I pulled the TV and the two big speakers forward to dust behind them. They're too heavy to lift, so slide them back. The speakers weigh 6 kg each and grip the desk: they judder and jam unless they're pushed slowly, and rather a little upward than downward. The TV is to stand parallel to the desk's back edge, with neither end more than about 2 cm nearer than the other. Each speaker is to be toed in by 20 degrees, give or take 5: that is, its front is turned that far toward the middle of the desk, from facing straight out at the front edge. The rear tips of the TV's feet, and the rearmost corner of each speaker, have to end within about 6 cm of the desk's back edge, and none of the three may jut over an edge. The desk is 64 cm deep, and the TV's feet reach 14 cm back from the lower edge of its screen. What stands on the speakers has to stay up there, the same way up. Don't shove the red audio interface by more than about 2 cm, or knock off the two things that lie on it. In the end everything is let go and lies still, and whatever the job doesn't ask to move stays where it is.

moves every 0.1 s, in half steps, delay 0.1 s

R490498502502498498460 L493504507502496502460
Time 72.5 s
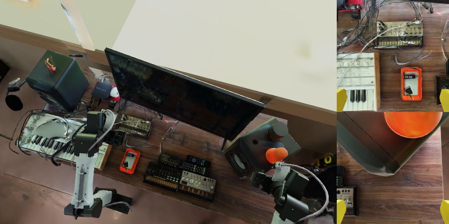C567 R609736277515588545596499471084 L440737329513588546596501471084

R481498505503494495460 L484506513502494502460
R440494519514484489460 L452520537507480505460
R405490527527474483460 L419534557512466508460
R391506548531474480460 L384550569512454512460
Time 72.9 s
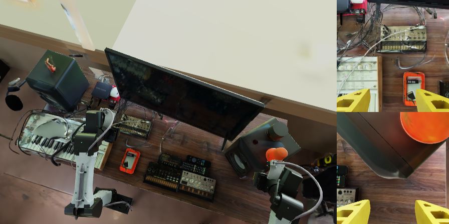C567 R600737281512584552598497482025 L435738335508585552597504477026

R398528567527478481475 L368556568513448514475
R424566587515488483493 L358558568515446514492
R444592593505496485500 L355560565517446513500
R458606593501504486500 L354560561519446513500
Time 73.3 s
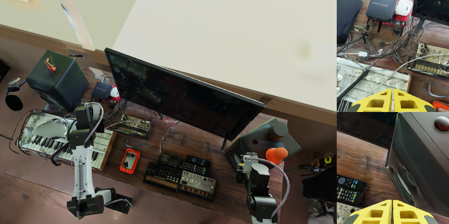C567 R583744296509573567599490497000 L413746350487577562599513506000

R464614592501508486500 L354560557519448513500
R469620587505514485500 L353564551523450512500
R472624582508518486500 L350566547524452512500
R478626581514526489500 L350570537524452512500
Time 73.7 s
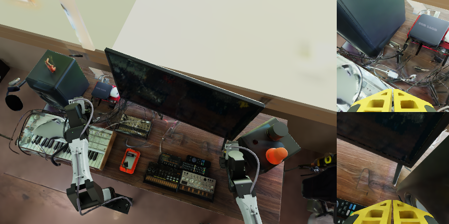C567 R573765317515568572598484495000 L385755364461560570591517537000

R482626582521530494500 L349572533526452512500
R492622579528536499500 L348574525530454511500
R501620575531540505500 L347574519535454512500
R510610557532538508500 L350576513539458513500
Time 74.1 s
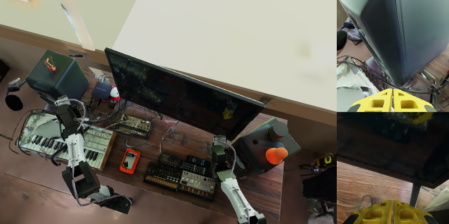C567 R570785334525552582597489478000 L360762372439536571578514561000

R516604542528536509500 L353576510541460515500
R518584523522530508500 L376576500535468512500
R515568514518524507500 L397572492530474511500
R516540511511518504500 L429546490524482508500
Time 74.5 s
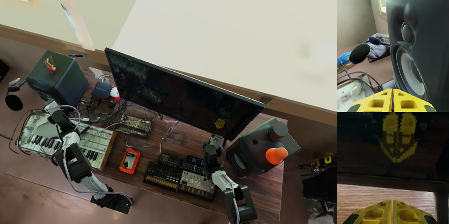C567 R571797340533542585594497465000 L342772374426515566567507574000

R517520517504512501500 L452526492517486505500
R517504525502508500500 L486506511512504500500
R517488540506506501500 L509492529510522498500
R518482542506504501500 L524486542508534499500
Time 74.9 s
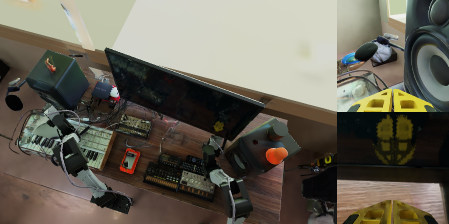C567 R572801342535543584593497463000 L338777374425511565566504575000

R519486537504504501500 L535486549508542499500
R511492527 L539488546508542499500
R504492520 L540488544508542499500
R501492516 L537490538508538499500
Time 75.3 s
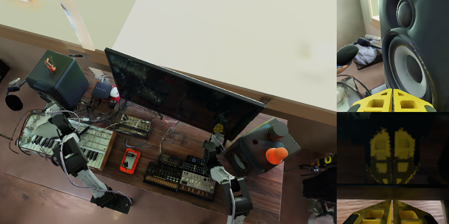C567 R574800344536542583592498461000 L344777380439511578579501562000

R501490516 L535490534506536497500
R501490516 L523492524506526497500
R503490516 L511492516504516499500
R502494512 L506492513504512499500
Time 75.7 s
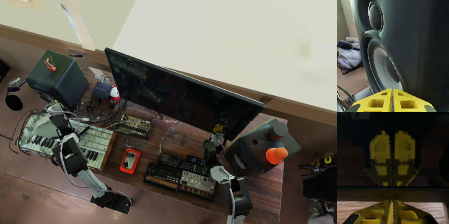C567 R574800345536542583592498461000 L348776382448510585585500553000

R502492510 L506492513504510499500
R502492510 L506492513504510499500
R502494510 L506492513504508499500
R502492510 L506492513504508499500
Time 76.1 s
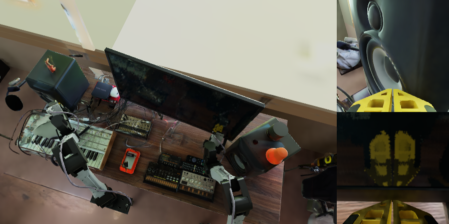C567 R574800345536542583592498461000 L348776382449510586586499551000

R502492510 L504492511504506499500
R502492510 L501492508
R502494510 L501494508
R502492510 L501494508
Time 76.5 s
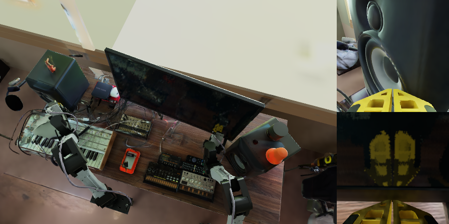C567 R574800345536542583592498461000 L348776382451510586587498550000

R502492510 L501492508
R502492510 L501492508
R502492510 L501492508
R502492510 L499492508
R502492510 L499492508
R502492510 L501494508
R502492510 L501494508
R502494510 L501494508
R509492517 L520478519505506503500
R514494524504498499500 L536464532509510506500
R519492537504494499500 L570436550516518509500
R525492550504492499500 L602410571524528512500
R529490560504490501500 L639378585531544515500
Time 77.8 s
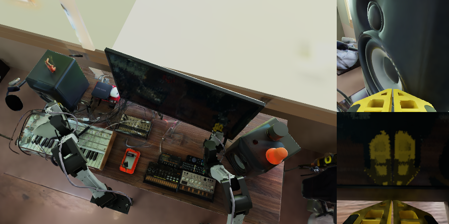C567 R575801349534542584593498464000 L348776383449510585586498551000

R529490562504490499500 L678346598538562518500
R527490560504490499500 L695332603540572519500
R527490558504488499500 L717318609544580521500
R523492551502490500500 L721314611545578522500
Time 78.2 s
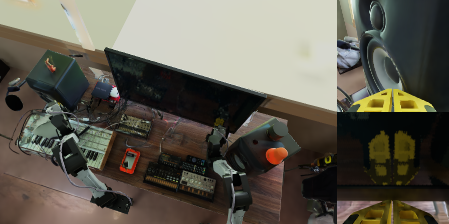C567 R578801357529542586595499469000 L348776383448510585585496552000

R522492545502490500500 L727312612545576522500
R517492536504494499500 L729312611545570522500
R515492530504496497500 L727314608544564521500
R514492520 L715320602542556519500
